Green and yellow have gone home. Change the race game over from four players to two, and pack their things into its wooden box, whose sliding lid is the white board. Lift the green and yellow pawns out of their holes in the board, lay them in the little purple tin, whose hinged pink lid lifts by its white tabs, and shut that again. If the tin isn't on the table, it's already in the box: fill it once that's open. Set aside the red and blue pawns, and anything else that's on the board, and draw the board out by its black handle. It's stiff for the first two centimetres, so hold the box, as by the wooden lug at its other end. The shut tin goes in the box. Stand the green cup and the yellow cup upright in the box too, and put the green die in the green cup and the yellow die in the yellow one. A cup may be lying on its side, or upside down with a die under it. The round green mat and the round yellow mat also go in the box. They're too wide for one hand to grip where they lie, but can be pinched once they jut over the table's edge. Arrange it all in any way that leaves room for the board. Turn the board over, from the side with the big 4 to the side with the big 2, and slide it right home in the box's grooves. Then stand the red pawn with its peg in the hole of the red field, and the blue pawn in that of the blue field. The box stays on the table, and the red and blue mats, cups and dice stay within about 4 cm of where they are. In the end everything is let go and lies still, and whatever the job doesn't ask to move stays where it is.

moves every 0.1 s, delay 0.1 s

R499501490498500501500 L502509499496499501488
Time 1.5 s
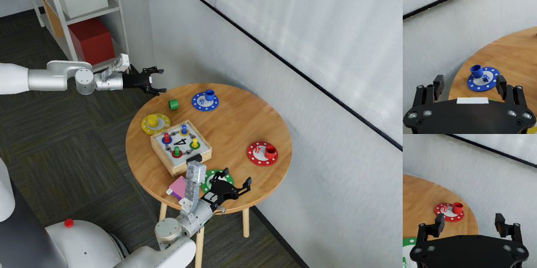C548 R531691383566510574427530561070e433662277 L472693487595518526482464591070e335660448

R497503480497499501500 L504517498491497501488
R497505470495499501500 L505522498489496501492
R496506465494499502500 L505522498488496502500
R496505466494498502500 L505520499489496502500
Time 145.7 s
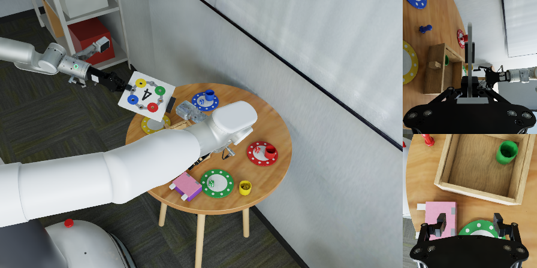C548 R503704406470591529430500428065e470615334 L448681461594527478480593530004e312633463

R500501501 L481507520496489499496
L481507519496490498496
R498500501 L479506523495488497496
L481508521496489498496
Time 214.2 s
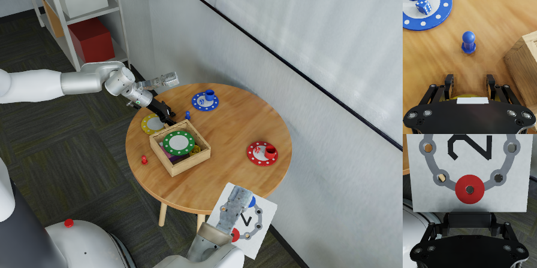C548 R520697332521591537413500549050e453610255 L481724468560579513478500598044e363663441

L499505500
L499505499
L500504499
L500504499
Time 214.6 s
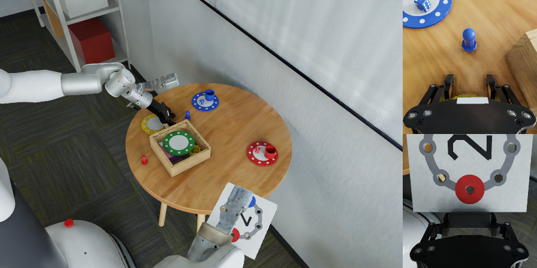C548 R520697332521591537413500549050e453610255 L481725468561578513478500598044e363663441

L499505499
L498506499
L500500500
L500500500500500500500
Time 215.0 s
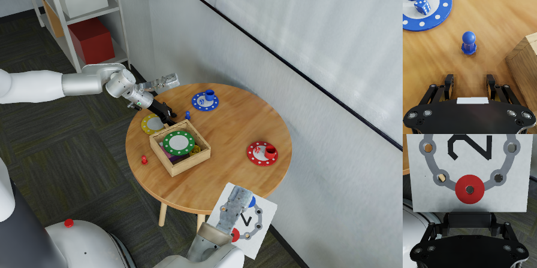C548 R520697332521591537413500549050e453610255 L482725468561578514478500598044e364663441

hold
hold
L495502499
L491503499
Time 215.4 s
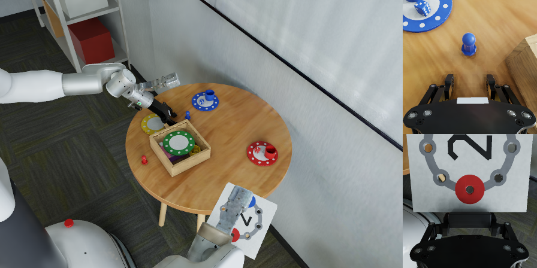C548 R520697332521591537413500549050e453610255 L482725468561578514478500598044e363663441

L488502499
L485502499
L483502498
L482502497
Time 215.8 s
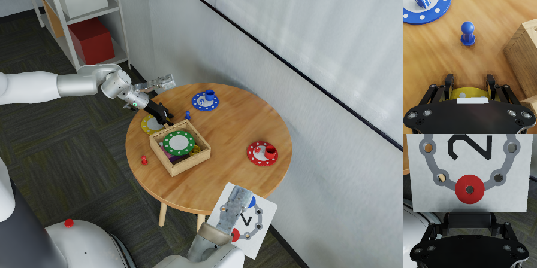C548 R520697332521591537413500549050e453610255 L478725467562578514479500598044e359664441

L482502497
L482502497
L482502497
L482502497
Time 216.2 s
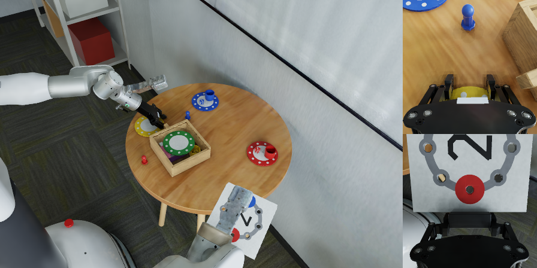C548 R520697332521591537413500549050e453610255 L472725465562578514479500598044e353665441

L482502497
L482502498
L488502499
L490502499
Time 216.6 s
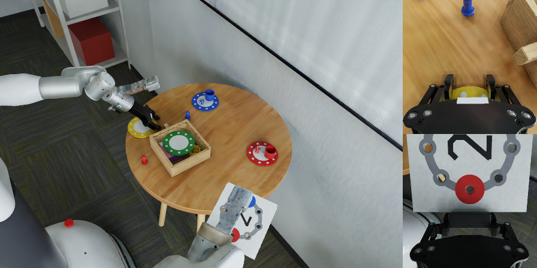C548 R520697332521591537413500549050e453610255 L466725464562578514479500598044e346666440

L488501498
L487502498
L492502500
L493502500
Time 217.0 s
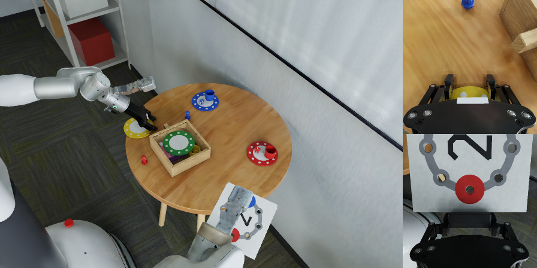C548 R520697332521591537413500549050e453610255 L463725463562578514479500598044e343666440

L491501499
L490502499
L490502499
L493501500
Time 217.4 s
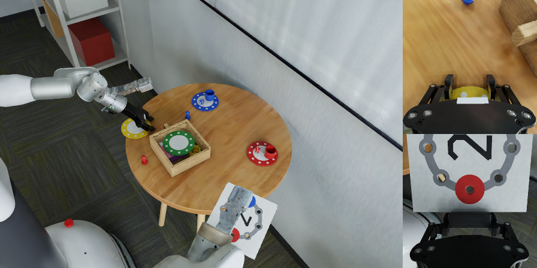C548 R520697332521591537413500549050e453610255 L461725463562578514479500598044e341666440

L495501500
L497501501
L497502501
L498502501
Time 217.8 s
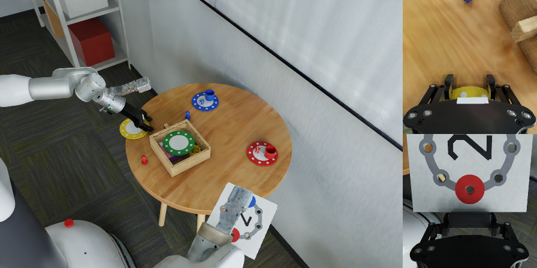C548 R520697332521591537413500549050e453610255 L459725463562578513479500598044e340666440

L498501501
L498501501
L498501501
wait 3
L502490501501501500500
L505480501
L503479501505507496485
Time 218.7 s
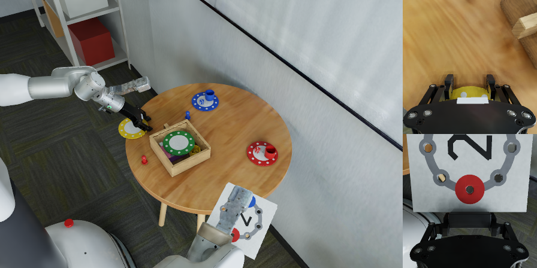C548 R520697332521591537413500549050e453610255 L458724463560579513479499598044e338665441

L499482501509513492485
L491492499511515493490
L489496496511515494500
L489496496511514494500
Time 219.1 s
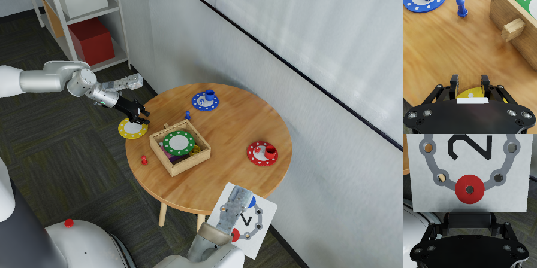C548 R520697332521591537413500549050e453610255 L457718464569571512495488599030e332661446

L489496496511513493500
L490496496512513493500
L489496496512513494500
L489496496512513494500
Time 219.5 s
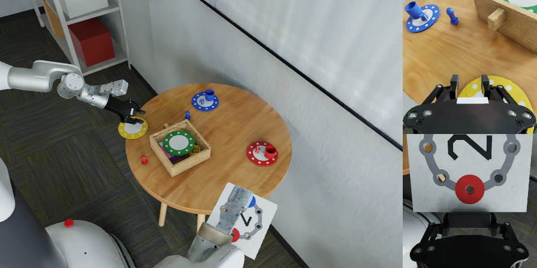C548 R520697332521591537413500549050e453610255 L452717464578562510511470595030e323654451

L489496496512512493500
L489497496512512493500
L488499497512511493500
L488500498513510493500
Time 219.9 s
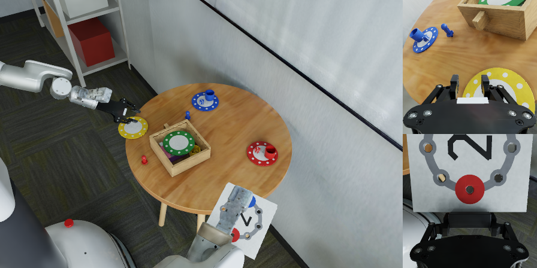C548 R520697332521591537413500549050e453610255 L448715463586551506523452585030e317649454

L488501497513510494500
L489500497513510493500
L489500498513510493500
L488502498513509493500
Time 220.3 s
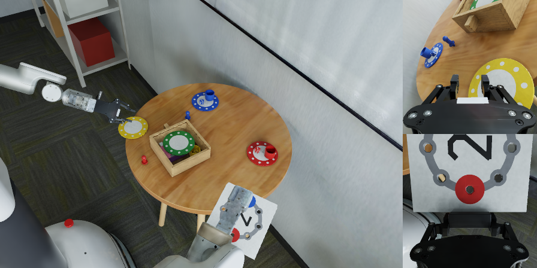C548 R520697332521591537413500549050e453610255 L443714462591541502528433569030e314646455

L488502498514509492500
L488504497514509493500
L488504498514508493500
L489503499514507492500
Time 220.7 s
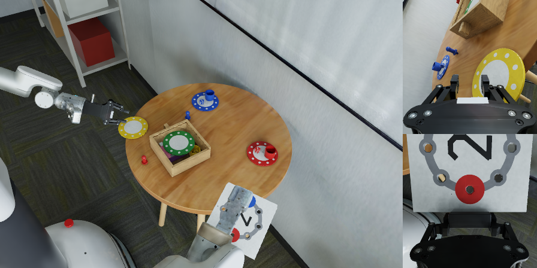C548 R520697332521591537413500549050e453610255 L439714462596530498527417549030e313645455

L488504498513507492500
L489504497513507492500
L490504497514506491500
L490504498514505491500
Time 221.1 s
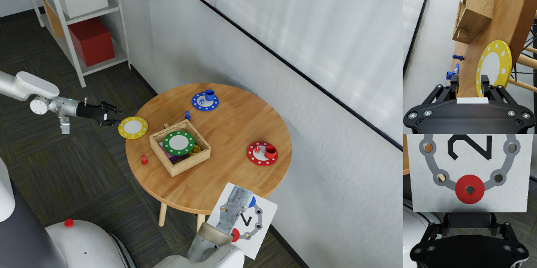C548 R520697332521591537413500549050e453610255 L433715461598518493519406527030e314646454

L490505498514505491500
L492510499513505492500
L495515499511504493500
L497514500509502494500
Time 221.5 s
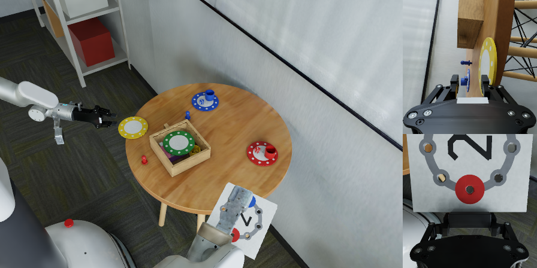C548 R520697332521591537413500549050e453610255 L428718461599507488508401506030e317650452

L500512500504501497500
L503510499
L504507499
L503506498
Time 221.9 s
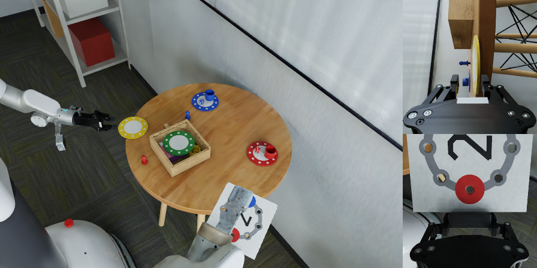C548 R520697332521591537413500549050e453610255 L428723461599504487504400500030e321655450

L503506498501501499500
L503506498
L504506499
L503503499
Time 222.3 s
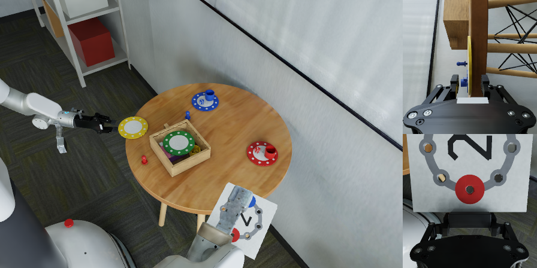C548 R520697332521591537413500549050e453610255 L428726461599504487504400499030e324657449

L503500498
L503498498
L503498498
L503499498
L502499498
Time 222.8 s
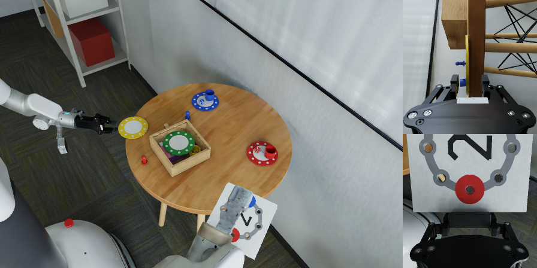C548 R520697332521591537413500549050e453610255 L428727461599504487503400499030e325657449

L502499498
hold
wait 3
L505499500
L509498500
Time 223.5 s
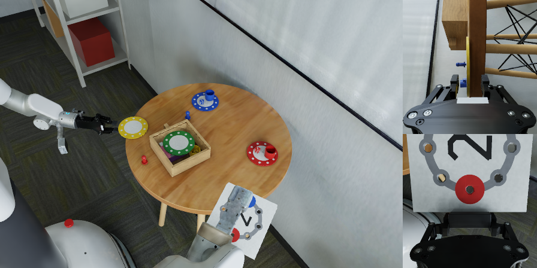C548 R520697332521591537413500549050e453610255 L429727461599504487503400500030e325657449

L511497500
L507498500
L506499500
L506500500
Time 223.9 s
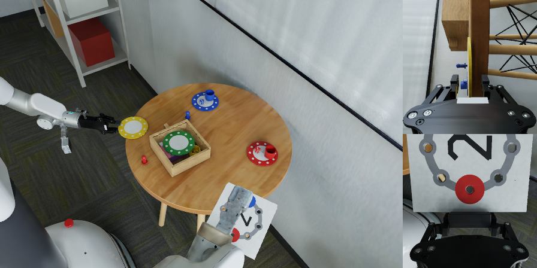C548 R520697332521591537413500549050e453610255 L432726460599503486503400499030e327658449

L507500500
L507501501
L505501501
L502500501500499500470
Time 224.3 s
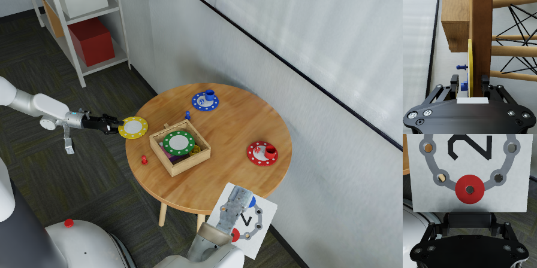C548 R520697332521591537413500549050e453610255 L435726460599503486503400500030e328658448

L500501501500499501470
L499500501500500500483
L498501501
L498501502
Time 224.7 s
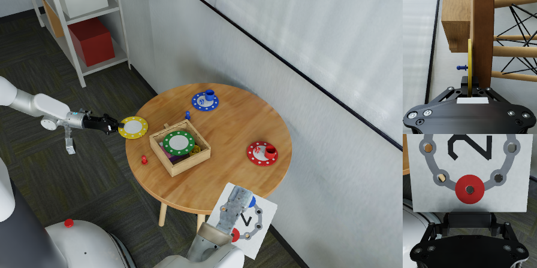C548 R520697332521591537413500549050e453610255 L435726460599503487503400500004e328658448

hold
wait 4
L499489500
L499476499
L514463490500500503497
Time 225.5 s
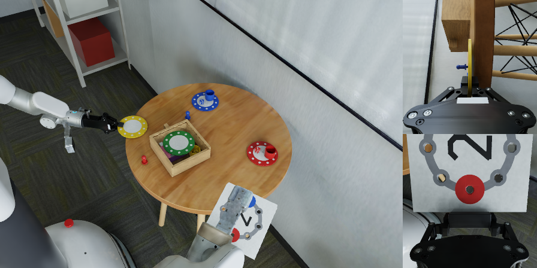C548 R520697332521591537413500549050e453610255 L435724460599505487505400499004e326656450

L529457480501500505497
L536450475500502504497
L536451475500502505497
L539453476501502505497
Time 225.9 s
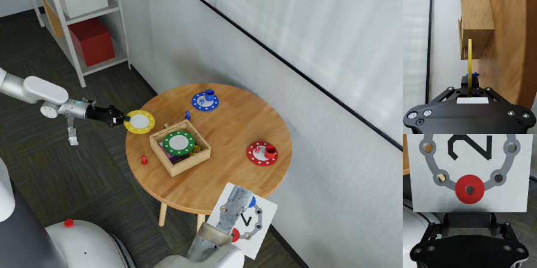C548 R520697332521591537413500549050e453610255 L445710454598516487516401498004e319649455

L542454475501502505497
L539467478501501504497
L536478480500501503497
L534487480500502504497
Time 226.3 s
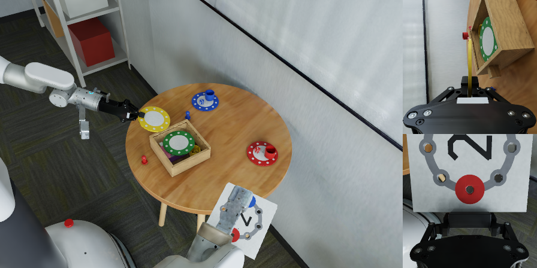C548 R520697332521591537413500549050e453610255 L460698445595527486527404496004e323648457

L523489486
L523493487500501502497
L524500485500501504497
L525496485500501502497
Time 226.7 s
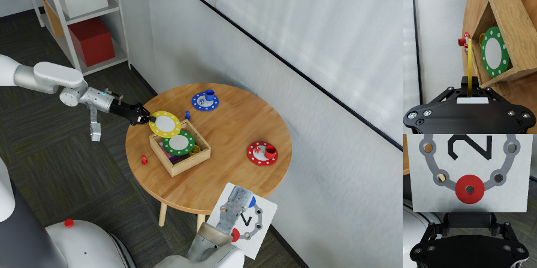C548 R520697332521591537413500549050e453610255 L470697439593534484533406495004e331652456

L520498490500500502497
L516498491500501502497
L514497493
L512497494500500500497
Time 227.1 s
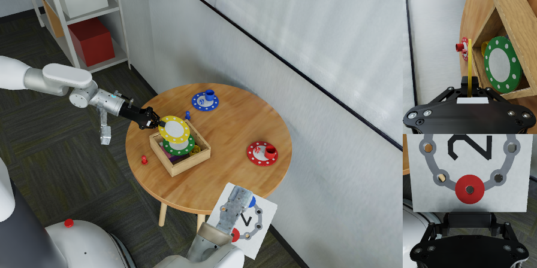C548 R520697332521591537413500549050e453610255 L477698435591538484537407494004e338655455

L509498494500500501497
L508498495
L509497496
L509497495500501500497
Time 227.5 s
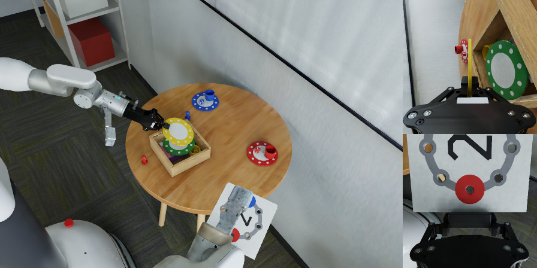C548 R520697332521591537413500549050e453610255 L480698433590540484539408494004e342656454

L508497495
L506496497
L503497498
L502497499
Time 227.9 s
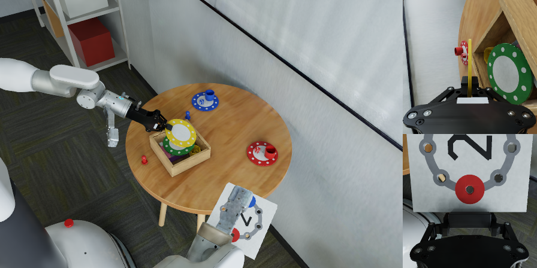C548 R520697332521591537413500549050e453610255 L482698432590541483540409493004e344657454

L502497498
L502497498
L502497499
L501498500
hold
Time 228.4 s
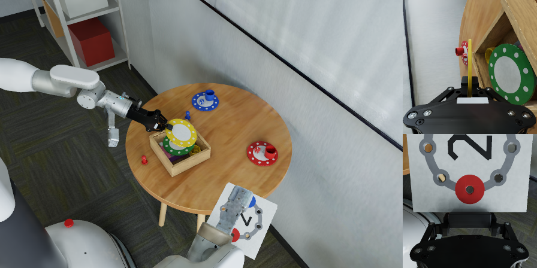C548 R520697332521591537413500549050e453610255 L482698432590540483540408493004e344657454

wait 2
L501509499
L503518499
L503524499
L503521500
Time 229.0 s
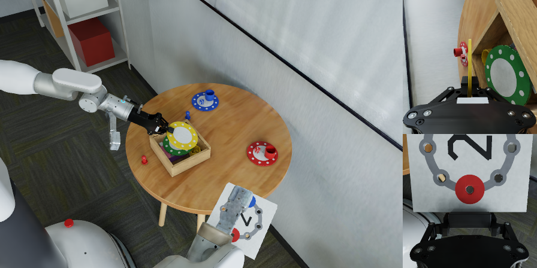C548 R520697332521591537413500549050e453610255 L483702432590539483539408493004e345658453

L502514500
L500506501500500501514
L500501501500500501513
L500500501500500501509
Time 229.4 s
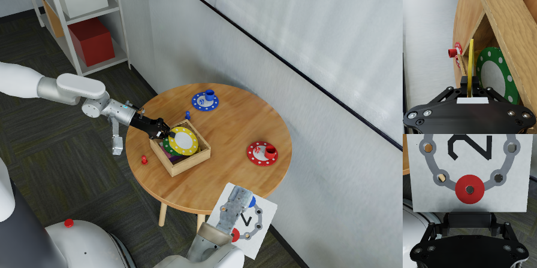C548 R520697332521591537413500549050e453610255 L484706432590540483540408493009e347659451

hold
hold
hold
hold
L498501501501499503500
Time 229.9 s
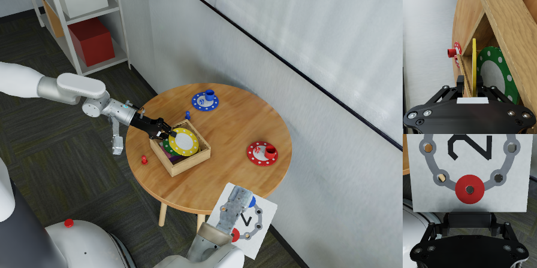C548 R520697332521591537413500549050e453610255 L484707432590541483540409493015e347659452

L497503501501499507500
L497502500502500511500
L496502501503500514500
L496501500503500514500
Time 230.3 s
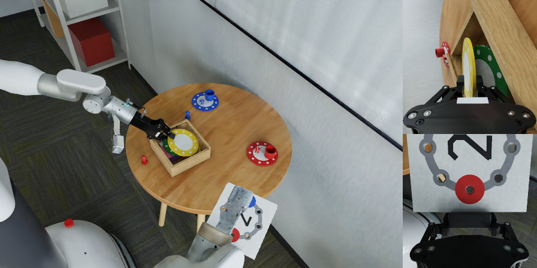C548 R520697332521591537413500549050e453610255 L482709432583553485553415492015e349658453

L496502500503500514500
L499500499501500508500
L499500498501500508500
L495505499502500514500
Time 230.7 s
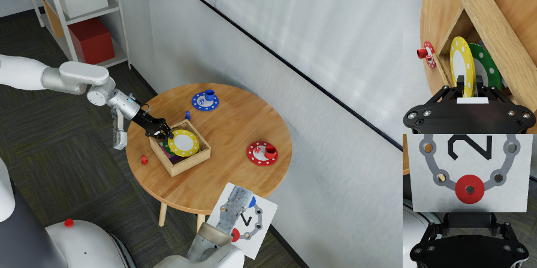C548 R520697332521591537413500549050e453610255 L480710433572568487567426489015e353656454

L499500499501501508500
L501499501500500505500
L497505501500500508500
L500501500501500505500
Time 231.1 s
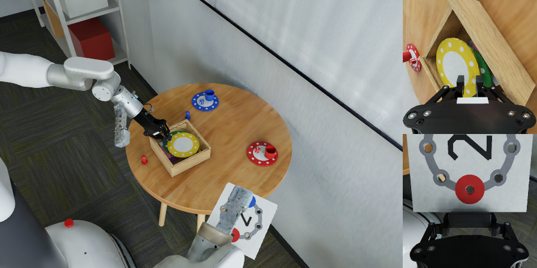C548 R520697332521591537413500549050e453610255 L478711433562577488576436488015e358655455

hold
hold
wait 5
R500502508498495500490 L493492501
R501505516496490499490 L485483502
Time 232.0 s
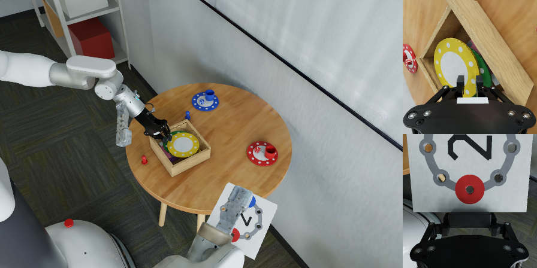C548 R520698332520591536412500548050e453610256 L478711433560579488578439487015e359654455

R501507528495486499490 L485476503495498501500
R501509532494483500490 L487474504491496502500
R501509535495482500490 L494482507488494504522
R502508534495482499490 L498494507486492506522
